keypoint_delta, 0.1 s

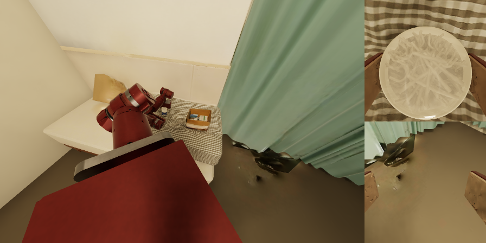R 711 639 -156, 70 60 38, 48 0 -88, 74. L -174 714 841, -8 95 32, 99 12 -11, 63. Base. Head 63 45. Camera 794, 2 73 68, 100 -2 0

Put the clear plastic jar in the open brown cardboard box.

L500489499461495505541505496 B500500500
